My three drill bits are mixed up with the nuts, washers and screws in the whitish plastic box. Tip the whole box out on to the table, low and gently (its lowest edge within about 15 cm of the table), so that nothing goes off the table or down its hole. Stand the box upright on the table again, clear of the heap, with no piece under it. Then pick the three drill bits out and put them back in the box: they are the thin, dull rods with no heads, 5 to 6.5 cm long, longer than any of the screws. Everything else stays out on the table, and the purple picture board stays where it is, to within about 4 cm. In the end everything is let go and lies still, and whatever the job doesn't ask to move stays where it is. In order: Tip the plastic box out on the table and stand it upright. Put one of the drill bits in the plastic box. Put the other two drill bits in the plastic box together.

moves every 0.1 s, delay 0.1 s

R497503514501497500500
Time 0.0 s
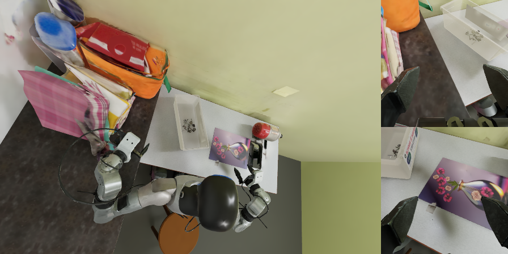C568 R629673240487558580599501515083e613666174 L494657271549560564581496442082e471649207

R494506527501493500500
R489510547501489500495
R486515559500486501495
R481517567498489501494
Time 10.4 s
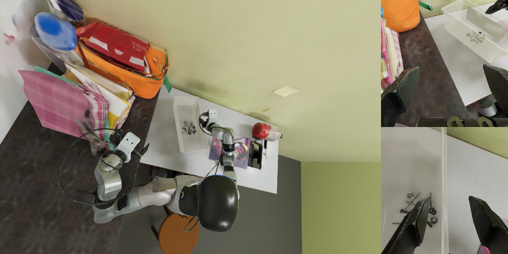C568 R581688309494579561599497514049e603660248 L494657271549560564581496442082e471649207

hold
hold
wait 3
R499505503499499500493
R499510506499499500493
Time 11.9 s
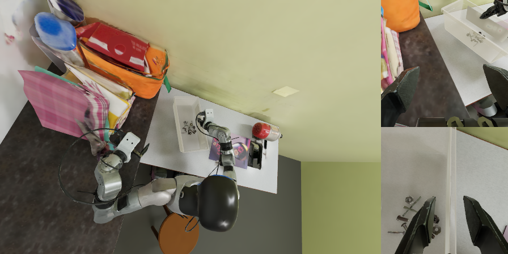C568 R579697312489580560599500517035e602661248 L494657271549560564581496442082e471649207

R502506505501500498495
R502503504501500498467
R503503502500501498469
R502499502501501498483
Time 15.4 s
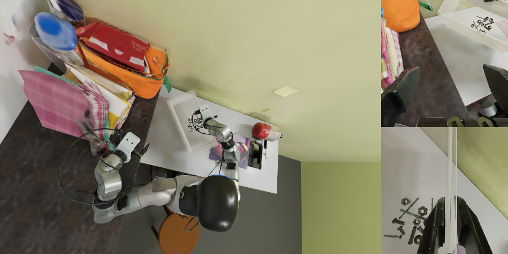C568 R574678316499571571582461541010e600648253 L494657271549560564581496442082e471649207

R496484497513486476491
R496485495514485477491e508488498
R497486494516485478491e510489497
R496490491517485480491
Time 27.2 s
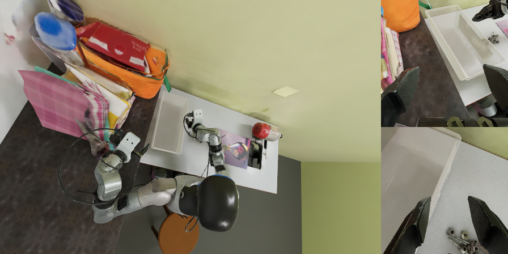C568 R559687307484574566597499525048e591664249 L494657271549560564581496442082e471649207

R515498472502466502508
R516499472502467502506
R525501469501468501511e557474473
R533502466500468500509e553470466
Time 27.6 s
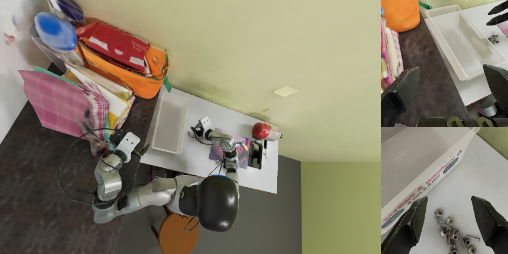C568 R568687296456573552577500564060e613660241 L494657271549560564581496442082e471649207

R542506465497474497515
R544507466496478496511
R541505474497485495512
R537503480499489496507
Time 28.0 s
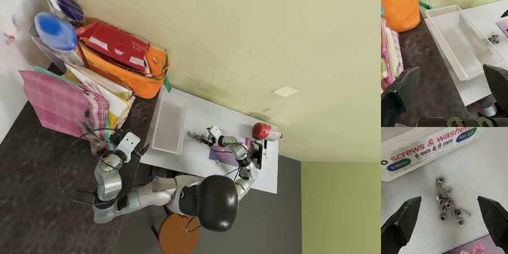C568 R582690284447577536558502581075e626652231 L494657271549560564581496442082e471649207

R525500488500493498506
R520498495501496498500
R512497501
R510497504
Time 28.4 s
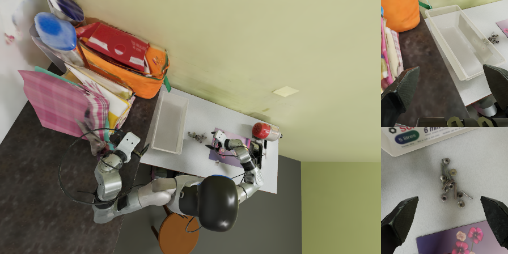C568 R589692278446579528549503587082e629648225 L494657271549560564581496442082e471649207

R507496505502503499500
R508496505502503499500
R507496505502503500500
R507495505502503500500
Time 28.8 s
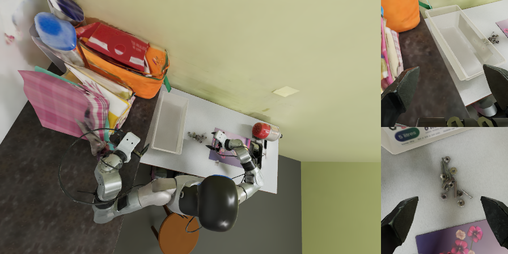C568 R590692278446580528549503587082e629648224 L494657271549560564581496442082e471649207

R505495505502502500500
R503496504
R502498502
R501499501
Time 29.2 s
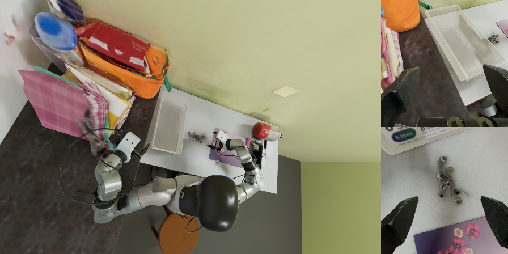C568 R591691279447579530551502586082e630648224 L494657271549560564581496442082e471649207

hold
hold
hold
R490508502499498498484
R479516504498497496484
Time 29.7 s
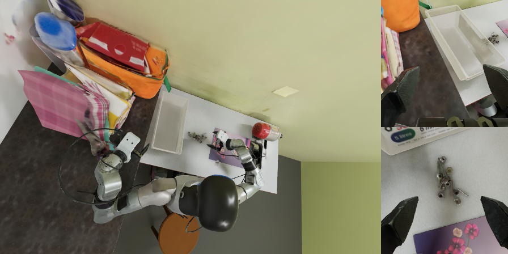C568 R591691280447579530551501586079e629649225 L494657271549560564581496442082e471649207

R465528505496495493464
R461536504495494491473
R468539503495494491474
R480539502496496492487
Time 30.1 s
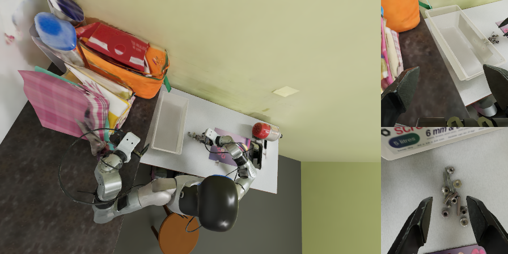C568 R578699282449583524544501590040e624653234 L494657271549560564581496442082e471649207

R492531502497498494491
R495522501498498496500
R498512500499498497500
R498506499
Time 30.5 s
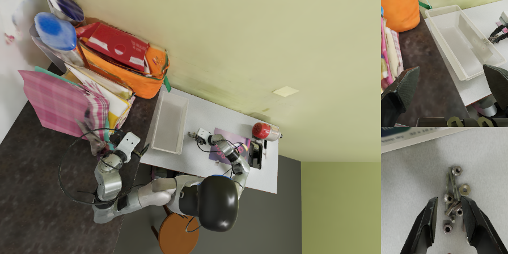C568 R574708283454587520542502591029e618658238 L494657271549560564581496442082e471649207

R498503499
R497502499
R497501499
R497501499
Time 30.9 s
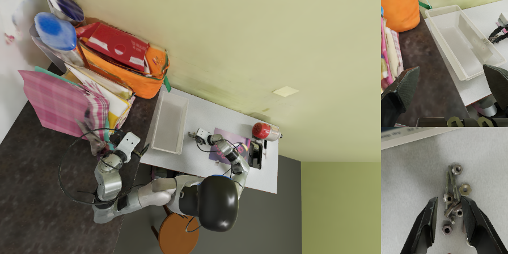C568 R574709283455587519541501591029e618658238 L494657271549560564581496442082e471649207

R498501499
hold
hold
hold
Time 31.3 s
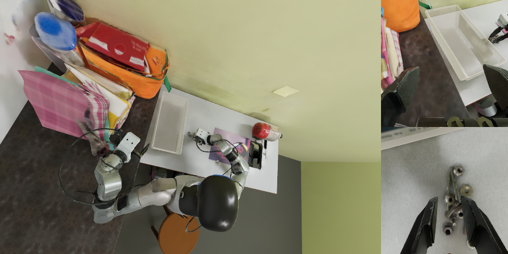C568 R574710282455587519541501591029e618658239 L494657271549560564581496442082e471649207

hold
R497505501500500500483
R495510502500500500483
R493514503500500500489
R495514502
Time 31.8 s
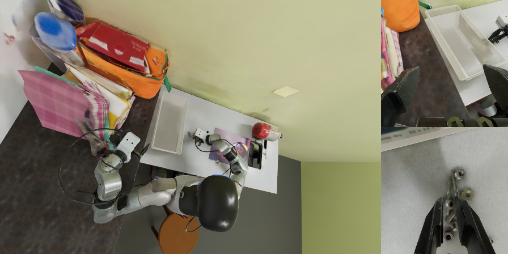C568 R572711283454587519540501592013e616659239 L494657271549560564581496442082e471649207

R497513501
R499512501
R499511500
R499511500
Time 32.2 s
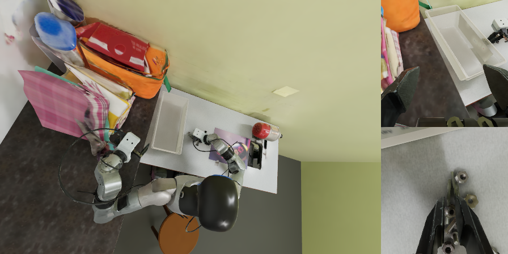C568 R570715284455587519540501592011e614661240 L494657271549560564581496442082e471649207

R500508499
R501505499
R502505497499501500489
R502505496499501500489
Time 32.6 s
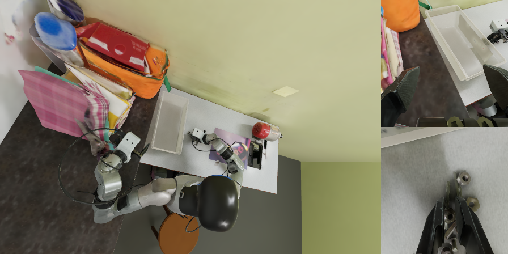C568 R570716285454587520540500592008e614662240 L494657271549560564581496442082e471649207

R501505495498501500495
R501505495497501500495
R501505495497501499495
R501501494
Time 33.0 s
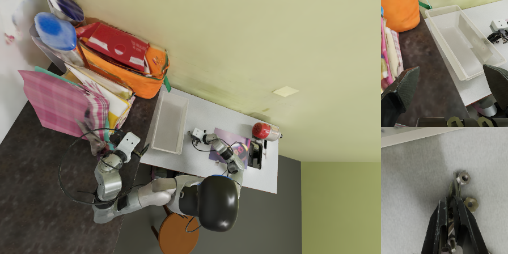C568 R570716285454586521540499592005e614662240 L494657271549560564581496442082e471649207

R500497493
R499492489
R499489488
R497488492
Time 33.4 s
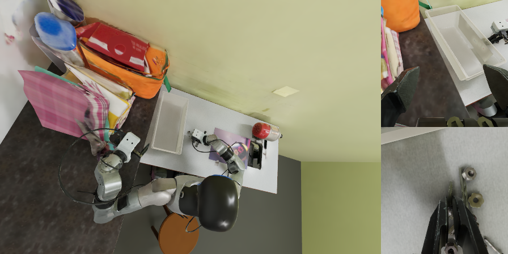C568 R571716281457588518541501591005e615661239 L494657271549560564581496442082e471649207

R495484497
R496481499
R497478499
R496476500503499502495
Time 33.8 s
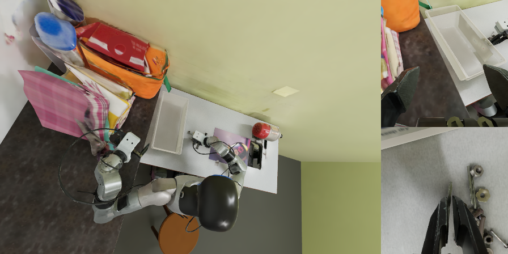C568 R570713279456588518541502591005e616660239 L494657271549560564581496442082e471649207

R497481500502499502495
R497486502
R497491503
R498493504
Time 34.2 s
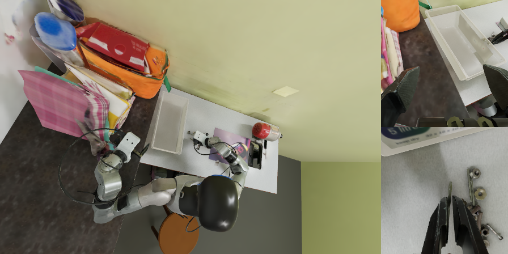C568 R570709278456588518541502591005e617659239 L494657271549560564581496442082e471649207

R498493504
R498493505
R498493504
R498495504
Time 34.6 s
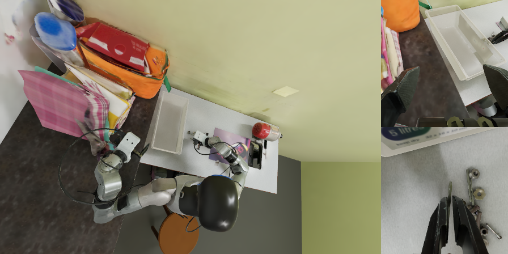C568 R570708278456588518541502591005e617659239 L494657271549560564581496442082e471649207

R498497502
R499498502
hold
hold
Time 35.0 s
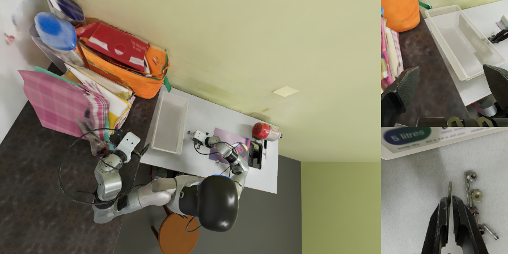C568 R570707279455587519540501592005e617658239 L494657271549560564581496442082e471649207

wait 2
R495488500500498500496
R491476500500496499496
R483461499500493499496
R477453498498491499496
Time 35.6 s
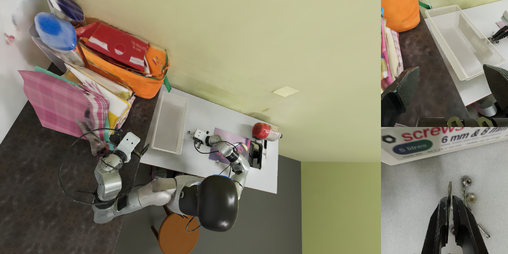C568 R567699280455587519536499593005e615654243 L494657271549560564581496442082e471649207

R469458498498491499496
R465468499497491498496
R454482501497492498496
R445490505498493498496
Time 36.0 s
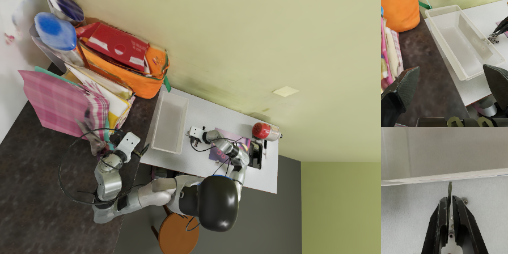C568 R555686281453587513524499597005e607647250 L494657271549560564581496442082e471649207

R444502505497495497496
R450508509498497497496
R461522511500498497496
R469533511
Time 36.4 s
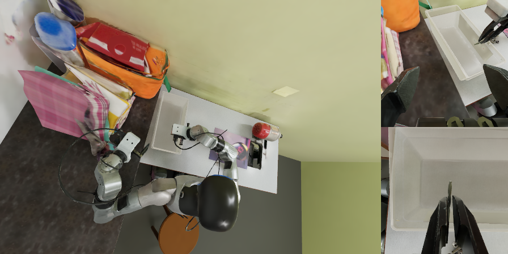C568 R533685281452588505514502599005e589644256 L494657271549560564581496442082e471649207

R481546509
R487554508
R493551508
R494543507502500498496
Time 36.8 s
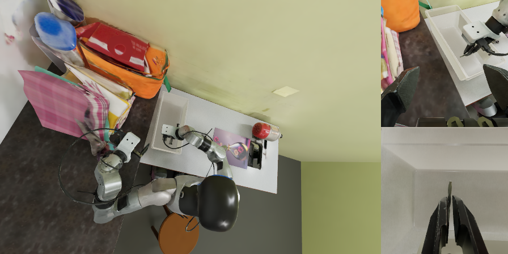C568 R524700282452588504514503599005e579651255 L494657271549560564581496442082e471649207

R499530507502500498496
R502522505
R504513503502499498496
R503508500
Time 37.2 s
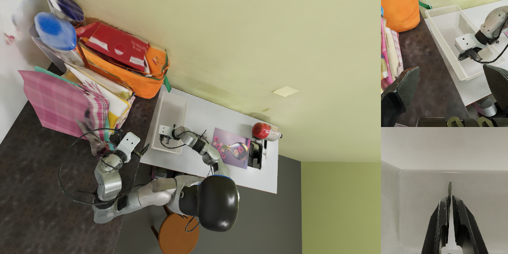C568 R523709284452588506515502599005e575655252 L494657271549560564581496442082e471649207

R503505500
R503504500
R502504499
R503504499
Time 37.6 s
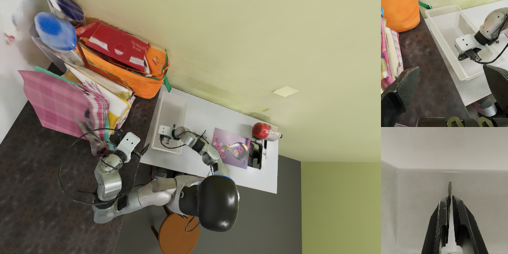C568 R523710284452588506515501599005e575656252 L494657271549560564581496442082e471649207

R502503499
R501502499
hold
hold
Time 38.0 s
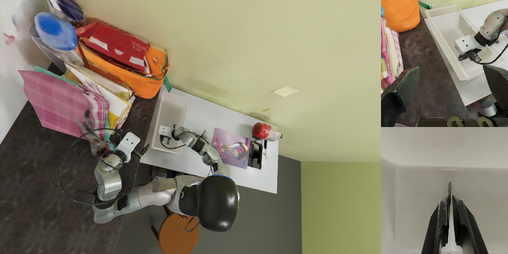C568 R523710284454588506514501599005e575656252 L494657271549560564581496442082e471649207

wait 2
R500500500500500500514
R500500500500500500512
R500500500500500500509
hold
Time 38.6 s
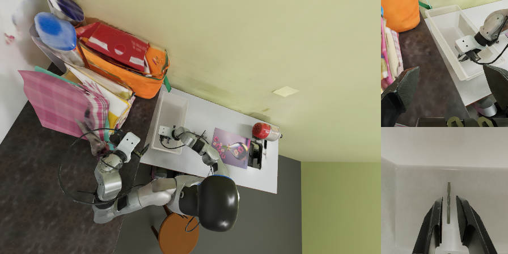C568 R523711284454588506514501599016e575656252 L494657271549560564581496442082e471649207

hold
hold
R504487500
R508474499
R514454497
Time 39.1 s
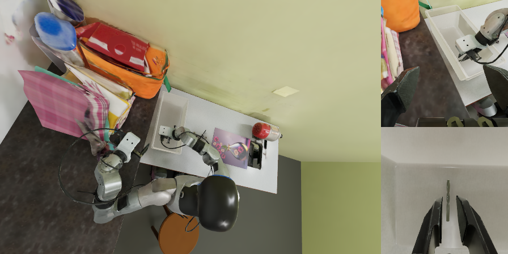C568 R526708285456589507515499599016e578653253 L494657271549560564581496442082e471649207

R515442493
R522444493
R527452493498499502500
R543468496
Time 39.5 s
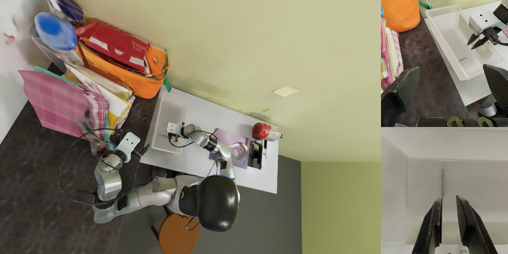C568 R535690284456589508515499599016e589646255 L494657271549560564581496442082e471649207

R555477498
R561490500499499502507
R559498499499498503507
R549513501500498503507e538512479
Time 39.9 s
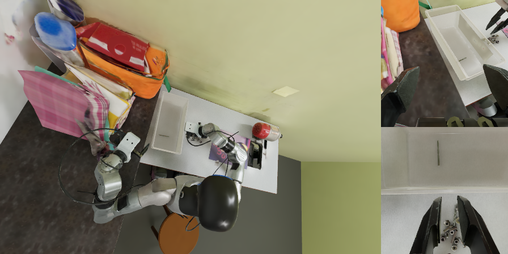C568 R554686285455589507517501598020e604643252 L494657271549560564581496442082e471649207

R541523506502500502500e527519481
R527536508503500503500
R522542514504503503500
R517542513504503502500
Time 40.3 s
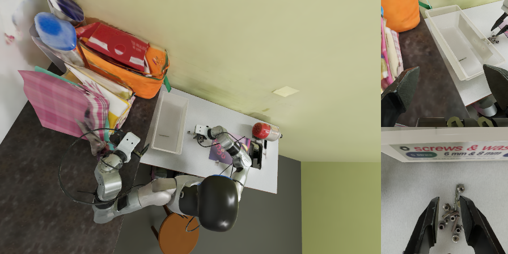C568 R569700284452588505518504598025e613650246 L494657271549560564581496442082e471649207

R514536512504503501500
R509523509503502501500
R506514507502501501500
R503505506
